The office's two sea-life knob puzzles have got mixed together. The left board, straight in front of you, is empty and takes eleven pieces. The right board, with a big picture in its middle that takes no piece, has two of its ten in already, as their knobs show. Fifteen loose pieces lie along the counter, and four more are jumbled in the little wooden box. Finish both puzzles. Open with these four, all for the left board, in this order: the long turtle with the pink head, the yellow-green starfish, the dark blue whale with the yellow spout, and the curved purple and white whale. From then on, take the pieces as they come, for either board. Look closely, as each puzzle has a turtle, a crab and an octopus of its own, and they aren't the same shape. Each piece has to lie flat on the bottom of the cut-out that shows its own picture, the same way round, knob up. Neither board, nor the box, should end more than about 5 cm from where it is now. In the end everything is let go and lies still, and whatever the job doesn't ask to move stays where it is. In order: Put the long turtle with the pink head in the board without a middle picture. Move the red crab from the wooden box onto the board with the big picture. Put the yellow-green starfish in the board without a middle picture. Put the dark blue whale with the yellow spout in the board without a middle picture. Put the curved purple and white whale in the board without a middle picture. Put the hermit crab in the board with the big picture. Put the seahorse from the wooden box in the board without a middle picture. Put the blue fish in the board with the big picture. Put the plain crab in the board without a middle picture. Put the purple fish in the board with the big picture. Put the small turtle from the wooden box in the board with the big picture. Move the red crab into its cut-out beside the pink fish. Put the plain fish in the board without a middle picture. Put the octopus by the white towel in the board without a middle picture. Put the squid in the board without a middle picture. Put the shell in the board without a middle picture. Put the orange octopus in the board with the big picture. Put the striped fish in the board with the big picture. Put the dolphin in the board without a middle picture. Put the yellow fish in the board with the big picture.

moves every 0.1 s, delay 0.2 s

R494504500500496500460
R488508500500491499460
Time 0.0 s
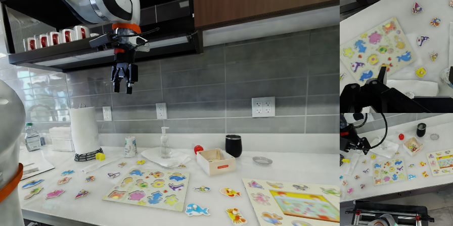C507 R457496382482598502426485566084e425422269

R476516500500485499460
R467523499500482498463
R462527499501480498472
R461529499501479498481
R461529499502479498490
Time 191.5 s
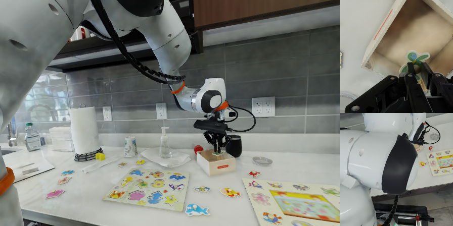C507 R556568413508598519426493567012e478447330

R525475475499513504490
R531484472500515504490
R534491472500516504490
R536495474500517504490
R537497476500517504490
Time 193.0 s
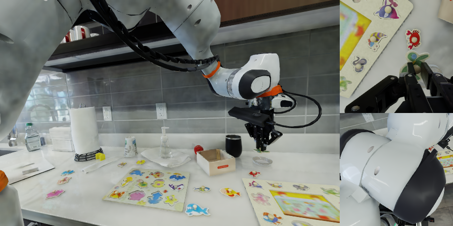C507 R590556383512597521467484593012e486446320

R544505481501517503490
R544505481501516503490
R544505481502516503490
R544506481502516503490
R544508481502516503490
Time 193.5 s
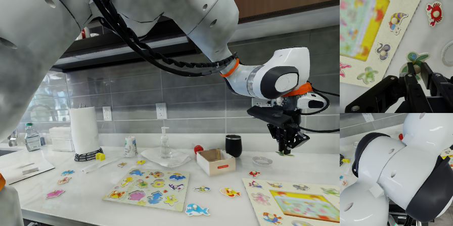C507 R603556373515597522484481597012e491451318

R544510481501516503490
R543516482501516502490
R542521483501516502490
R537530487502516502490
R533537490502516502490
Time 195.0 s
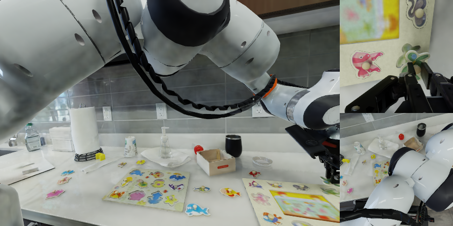C507 R628575356522595522527473592012e505473316

R507515507499505500490
R507515507499503499490
R507513506
R507511506
R506508506
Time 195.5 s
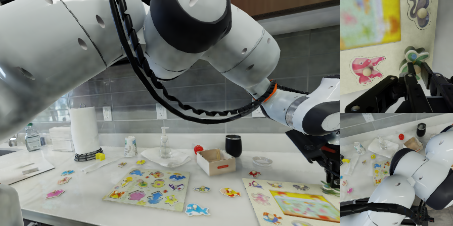C507 R628578356522595521531472591012e506475316

R506506507
R506505507
R506505507
R505506506
R504505504
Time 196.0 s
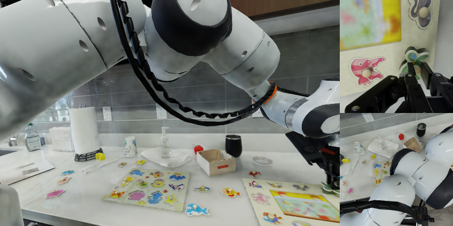C507 R629579356523595521531472591012e506476317

R502503501
hold
R500499498
R499498499
R498498499
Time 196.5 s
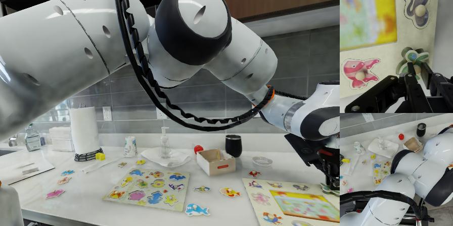C507 R630581357524595520532473591012e507479318

R497499500
R497499500
R497499500
R497499500
R497500500
R497499500
R498499500
R498499499
R499499499
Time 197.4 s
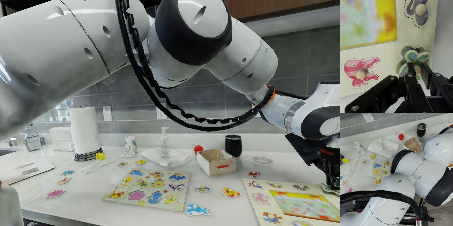C507 R630581357524595520532473591012e507479318

R499499499
R499502500
R498504501500501501490
R499505501
R499506501
R500506501
R500506500
R500507499
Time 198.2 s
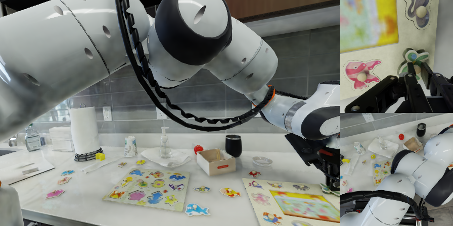C507 R630582357523595520533473591012e507479318

R500507498
R500507497
R501506497
R501505497
R501505498500500499514
R500505498500500499505
R500505499500500499505
R500505499
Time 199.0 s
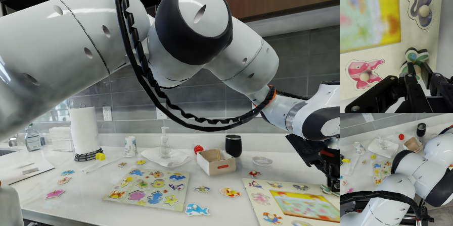C507 R630582356522595520533474590016e507479318

R501504500
R501504500
R501504500
R502503500
R502502501
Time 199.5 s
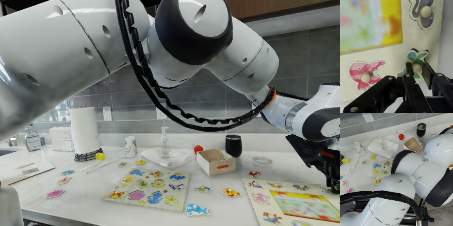C507 R629582356522596519534474590017e507479318

R502501501
R502501501
R501500500500499499512
R501500500500499500512
R501499500500499500509
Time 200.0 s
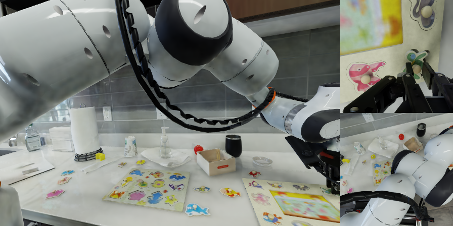C507 R629583356523595519534473590017e507479318

hold
hold
hold
hold
hold
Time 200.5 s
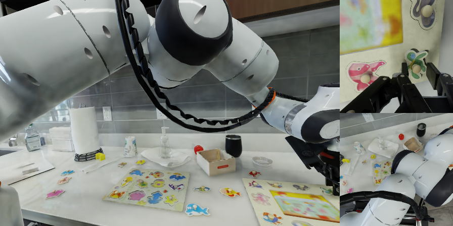C507 R630583356523595520533473591029e507479318

hold
R500499502500500500491
R501498503500500500491
R500498505500500500487
R500498508500500500494
R499499507
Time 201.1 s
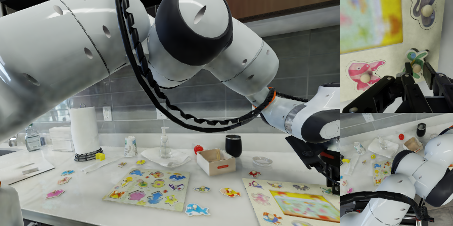C507 R630583356523595520533473591019e507479318

R499500505
R500500503
hold
R500501502500501501515
R500501502500501501515
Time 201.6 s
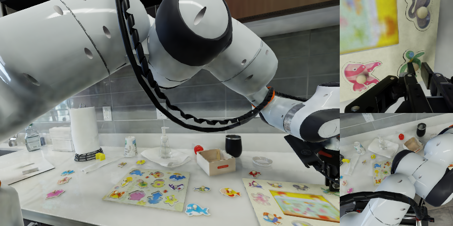C507 R630582358524595520532473591013e507479318

R500501501500501501513
R500501500500501501505
hold
hold
hold
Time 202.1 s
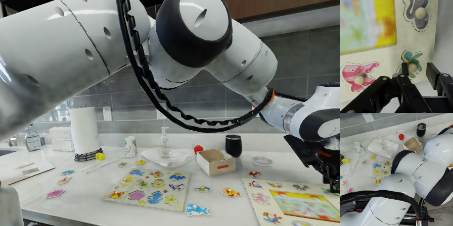C507 R630582358523595520532473591029e507479318

hold
hold
hold
hold
hold
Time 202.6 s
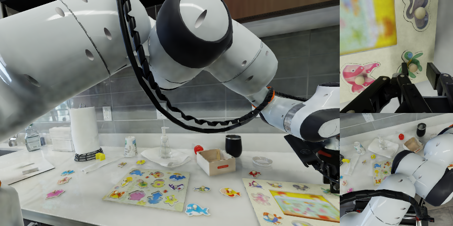C507 R630583358523595520533473590029e507480318

hold
R499498500
R499496500
R499489500
R499483500
R490478507499500501500
R480475513498501502500
R469478520496501504500
R460483523495501506500
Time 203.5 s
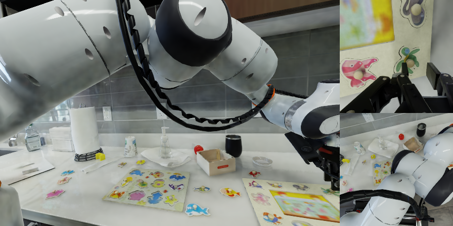C507 R630580359523595520533473590029e506479319

R455489522494501506500
R454493519493501506500
R453495517493502507500
R453495516493502507500
R454495516493502507500
